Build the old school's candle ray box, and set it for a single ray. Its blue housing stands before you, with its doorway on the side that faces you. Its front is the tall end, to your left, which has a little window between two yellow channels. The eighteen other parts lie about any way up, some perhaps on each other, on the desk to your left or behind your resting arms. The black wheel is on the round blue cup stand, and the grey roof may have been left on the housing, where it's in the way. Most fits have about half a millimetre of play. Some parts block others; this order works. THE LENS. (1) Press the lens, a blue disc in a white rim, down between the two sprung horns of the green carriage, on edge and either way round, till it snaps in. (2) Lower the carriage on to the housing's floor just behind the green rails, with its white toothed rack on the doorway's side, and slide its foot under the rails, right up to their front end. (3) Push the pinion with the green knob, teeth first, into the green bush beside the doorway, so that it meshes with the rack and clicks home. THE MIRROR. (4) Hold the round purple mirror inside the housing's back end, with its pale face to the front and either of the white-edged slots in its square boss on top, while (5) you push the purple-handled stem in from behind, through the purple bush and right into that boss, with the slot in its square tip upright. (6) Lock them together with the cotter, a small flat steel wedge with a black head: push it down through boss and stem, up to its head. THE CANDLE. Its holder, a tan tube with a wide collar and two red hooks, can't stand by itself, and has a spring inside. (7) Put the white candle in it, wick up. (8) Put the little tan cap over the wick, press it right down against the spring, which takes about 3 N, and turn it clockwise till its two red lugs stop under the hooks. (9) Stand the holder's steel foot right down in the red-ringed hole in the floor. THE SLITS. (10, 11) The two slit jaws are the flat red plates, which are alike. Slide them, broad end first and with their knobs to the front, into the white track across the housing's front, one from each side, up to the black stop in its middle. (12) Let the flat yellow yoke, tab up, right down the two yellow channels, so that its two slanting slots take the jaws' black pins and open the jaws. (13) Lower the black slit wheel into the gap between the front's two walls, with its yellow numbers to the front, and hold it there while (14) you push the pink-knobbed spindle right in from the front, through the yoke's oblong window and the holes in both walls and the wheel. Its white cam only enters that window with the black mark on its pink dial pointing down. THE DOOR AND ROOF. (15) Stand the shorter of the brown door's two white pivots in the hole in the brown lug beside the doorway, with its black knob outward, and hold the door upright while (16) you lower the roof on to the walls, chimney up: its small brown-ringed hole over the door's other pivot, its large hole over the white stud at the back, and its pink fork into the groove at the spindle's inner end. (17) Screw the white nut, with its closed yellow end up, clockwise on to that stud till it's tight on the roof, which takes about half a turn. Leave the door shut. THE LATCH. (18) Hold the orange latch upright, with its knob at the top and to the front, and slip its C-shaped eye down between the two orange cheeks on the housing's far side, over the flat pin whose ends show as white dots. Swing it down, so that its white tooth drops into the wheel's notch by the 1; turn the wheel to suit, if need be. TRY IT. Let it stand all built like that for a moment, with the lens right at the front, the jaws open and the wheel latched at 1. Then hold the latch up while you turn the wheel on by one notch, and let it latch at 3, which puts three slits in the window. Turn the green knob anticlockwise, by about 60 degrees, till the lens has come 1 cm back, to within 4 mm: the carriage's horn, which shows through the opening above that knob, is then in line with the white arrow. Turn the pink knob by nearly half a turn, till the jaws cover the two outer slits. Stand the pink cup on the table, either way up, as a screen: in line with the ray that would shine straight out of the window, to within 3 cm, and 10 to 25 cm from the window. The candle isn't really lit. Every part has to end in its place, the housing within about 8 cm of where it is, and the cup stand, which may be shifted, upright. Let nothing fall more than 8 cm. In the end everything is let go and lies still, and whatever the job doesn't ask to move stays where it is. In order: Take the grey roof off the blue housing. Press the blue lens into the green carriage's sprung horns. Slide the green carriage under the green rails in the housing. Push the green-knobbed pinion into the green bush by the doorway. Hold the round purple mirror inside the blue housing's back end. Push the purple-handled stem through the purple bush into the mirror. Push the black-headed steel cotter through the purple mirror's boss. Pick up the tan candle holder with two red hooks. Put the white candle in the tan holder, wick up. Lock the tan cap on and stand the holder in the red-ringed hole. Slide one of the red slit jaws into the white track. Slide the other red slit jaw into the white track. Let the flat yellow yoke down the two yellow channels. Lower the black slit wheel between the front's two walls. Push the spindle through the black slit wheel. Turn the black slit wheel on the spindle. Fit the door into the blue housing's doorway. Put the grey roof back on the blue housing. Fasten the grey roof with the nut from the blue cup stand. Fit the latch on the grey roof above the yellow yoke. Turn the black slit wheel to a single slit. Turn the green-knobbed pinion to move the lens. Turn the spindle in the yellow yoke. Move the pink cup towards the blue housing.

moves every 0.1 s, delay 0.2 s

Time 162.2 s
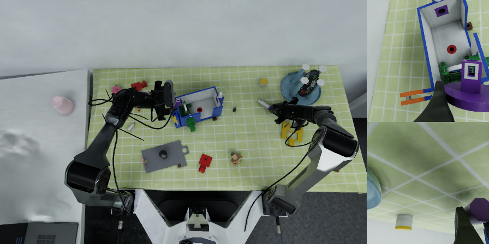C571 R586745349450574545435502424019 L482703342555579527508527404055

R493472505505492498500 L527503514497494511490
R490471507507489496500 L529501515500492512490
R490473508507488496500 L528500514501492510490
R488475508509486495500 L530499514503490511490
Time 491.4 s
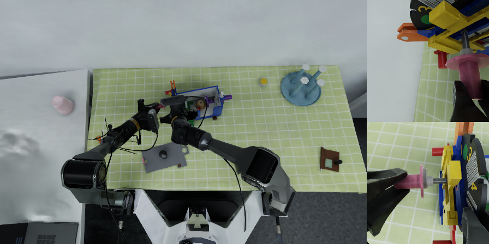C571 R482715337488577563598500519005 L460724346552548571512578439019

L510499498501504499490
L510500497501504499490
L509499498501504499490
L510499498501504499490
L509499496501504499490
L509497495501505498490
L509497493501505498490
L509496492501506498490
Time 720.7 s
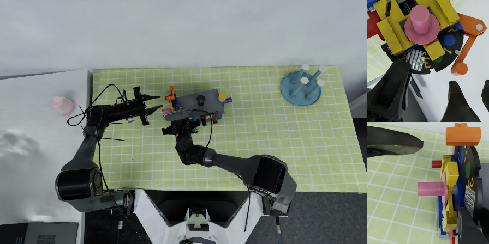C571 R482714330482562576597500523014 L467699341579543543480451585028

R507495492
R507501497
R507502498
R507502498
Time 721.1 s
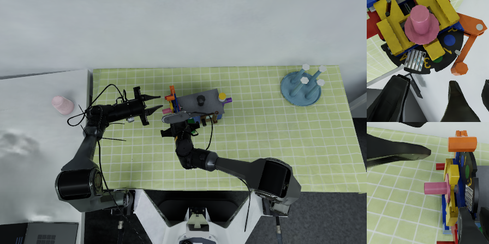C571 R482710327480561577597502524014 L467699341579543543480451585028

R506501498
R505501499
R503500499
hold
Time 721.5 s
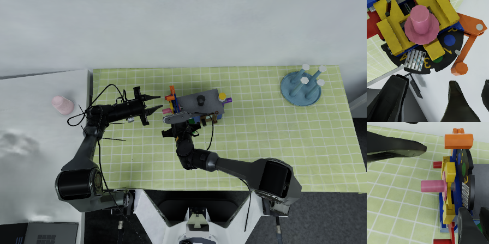C571 R483710327482561577597500523014 L467699341579543543480451585028

hold
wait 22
R499503502496500499500 L508504504
R498504504493500499500 L514507508
R497503504494500499500 L512507508
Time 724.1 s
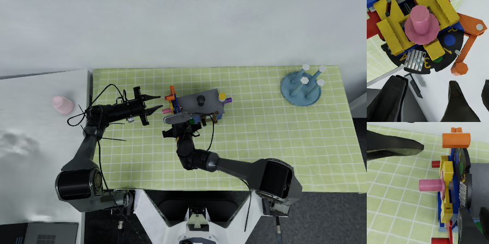C571 R484711327482562577597499523014 L467699341579543543480451585028

R497503506494500499500 L511506510502500501500
R497505506494500499500 L510505510
R497505506494500499500 L510504511
R497504506496500500500 L507501509
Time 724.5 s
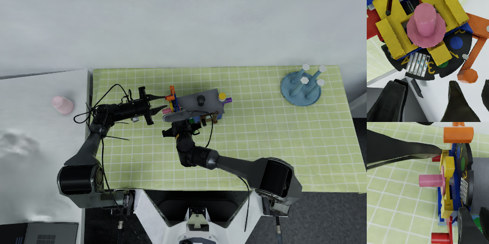C571 R484711326483567572597499523014 L471702342580543541481452586028

R497505507 L505499509
R496506509 L504499508
R495506510 L505500508
R494505510 L504500508
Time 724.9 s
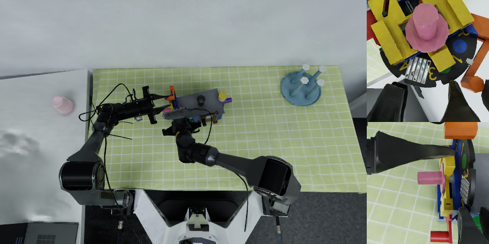C571 R484713327484571569597499523014 L474704343580543541481452586028

R494505510 L504499508
R494505510 L504499508
R495503509 L503499507
R495501507 L502498506
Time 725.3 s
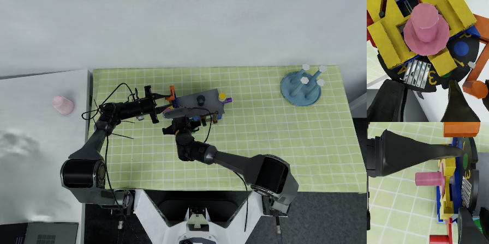C571 R484715329485571569597499523014 L475705344580543541481452586028

R495499506 L500497505
R495499506 L500497505
R495499506 L500497505
R496499506 L500497504
R497499505 L500497503
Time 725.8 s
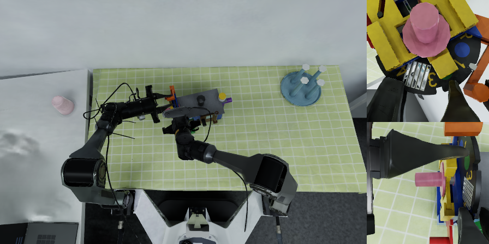C571 R483715329485571568597499523014 L476705345580543542481452586028

R498499503 L500498502
hold
hold
hold
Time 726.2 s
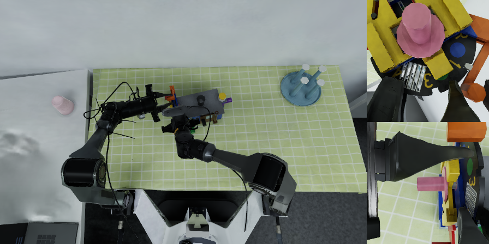C571 R482715331484571569597499523014 L476704346579543543481451585028

hold
R500500500500500500495 L500500500500500499495
R500500500500500500495 L500500500500500499495
R500500500500500500495 L500500500500500499495
R500500500500500500495 L499501499500500500495
R500501500500500500495 L500501499500500500495
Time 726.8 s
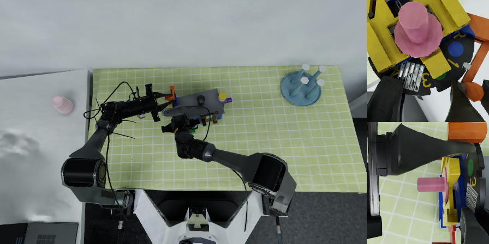C571 R482715331484571569597500523006 L476704346579543543481450585023

L500501499499500500495
L499501499499500500495
R500500500500500500509 L500501499499500500495
L500501499499500500495
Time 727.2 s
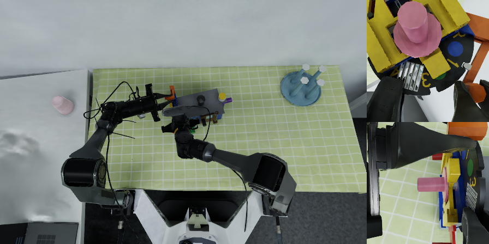C571 R482715331484571569597500523005 L476704346580542543481450584017

L500501499499500500495
L500501499500500500509
hold
hold
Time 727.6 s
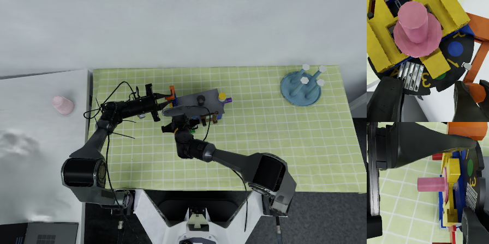C571 R482715331484571569597500523005 L476704346580542543481450584017

hold
L499499500498500499500
L499497501496500499500
L499495502494501498500
L500494503494501498500
L499493504494501498500
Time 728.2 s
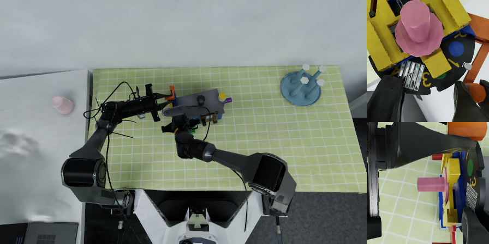C571 R482715331484571569597500523005 L476704346580543542480452586017

L499492504494501498500
L499492505494501498500
L499492506495501498500
L499493504497501499500
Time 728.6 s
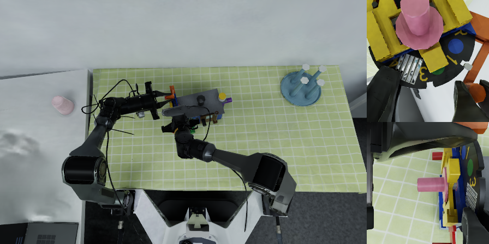C571 R482715331484571569597500523005 L476703347581545539480459589017

L499494503
L499495503
L499495503
L499495503
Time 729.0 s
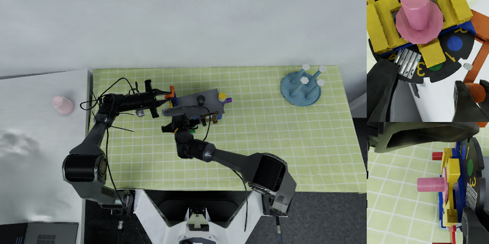C571 R482715331484571569597500523005 L476702347581546536480464591017

L499495503
L500496503
L500496503
L500497502
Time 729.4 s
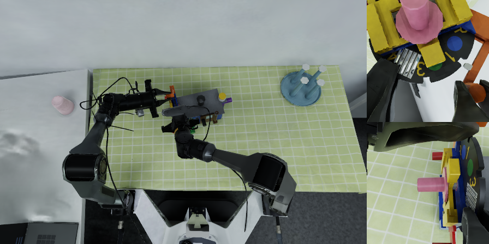C571 R482715331484571569597500523005 L476702347581546535481464591017

L499497502
L499497502
L500497502
L500498501
hold
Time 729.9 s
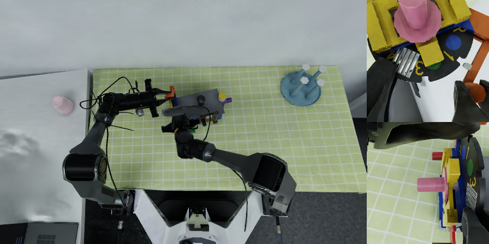C571 R482715331484571569597500523005 L476702348581546535481464591017

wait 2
R500496503
R500492506
R499489509
R498486512
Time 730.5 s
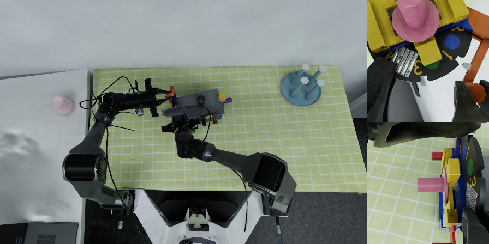C571 R482715331484571569597500523005 L476701348581546536481464591017

R497485515
R497485516
R499490511
R500495506
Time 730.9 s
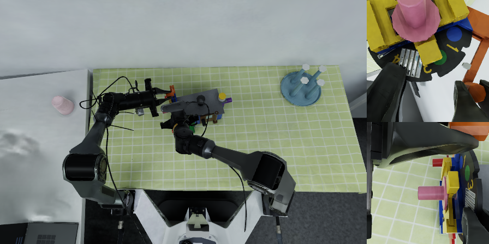C571 R482712334484571568597500522005 L476701348581546536481463591017

R500498502
R500498502
R500498502
R500498501
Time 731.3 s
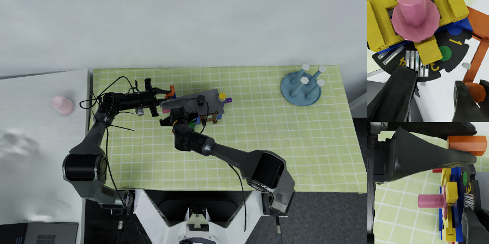C571 R481711336484571569597500523005 L476701348581546536481463591017

R500499501
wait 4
L500502499501500500500
L501502498502500500500
L501503498503500501500
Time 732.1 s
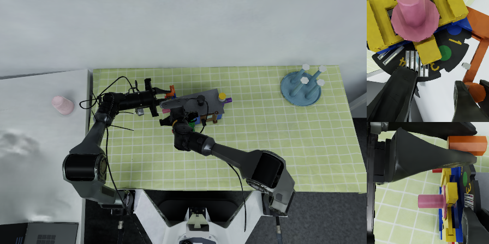C571 R481711336484571569597500523005 L476701348581546536480463591017

L501503498503500501500
L501503498502500501514
L501502498501500500511
L501503498
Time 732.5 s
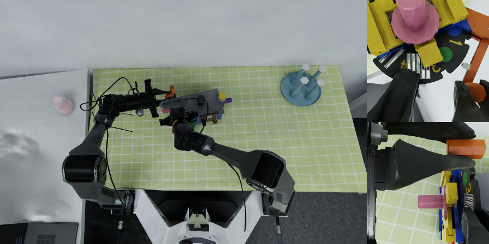C571 R481711336484571569597500523005 L476701348581545538480460589021

L501505498
L501506498
L501505498
L498503498
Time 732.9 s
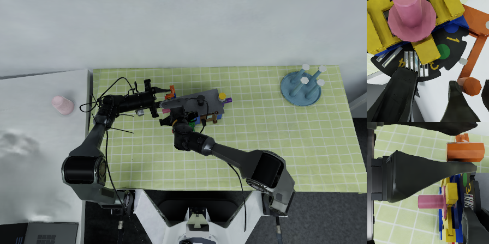C571 R481711336484571569597500523005 L476701348581544539480458589029

L495501497
L490498494
L487495491
L484492487
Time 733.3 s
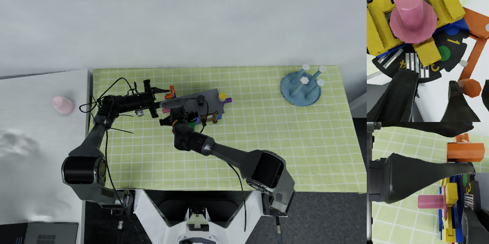C571 R481711336484571569597500523005 L475701348580544540479459589029

L484491486
L487493488498502500500
R500498503 L493496491497502500500
R499496506 L498499494497502500500
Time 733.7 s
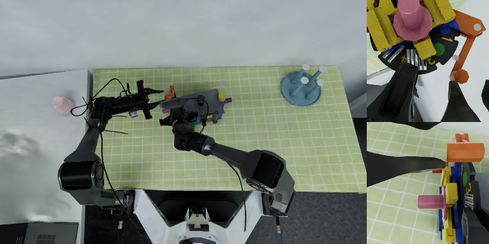C571 R481711336484571569597500523005 L469698346580544540479458588029

R498495508 L500500495
R498496509 L501499497
R499498504 L501499497
R500499504 L501499497
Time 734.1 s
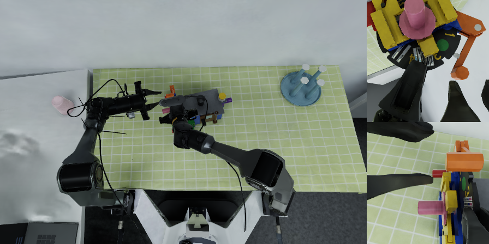C571 R481709338484570569597500523005 L468698344580545539480459589029

R499499505 L501498498
R499500504
R499500505
R499500505
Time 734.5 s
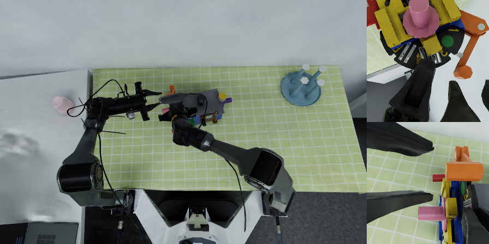C571 R480708340484570569597500523005 L468698343581545538480460590029

R499500504
hold
hold
R501502499
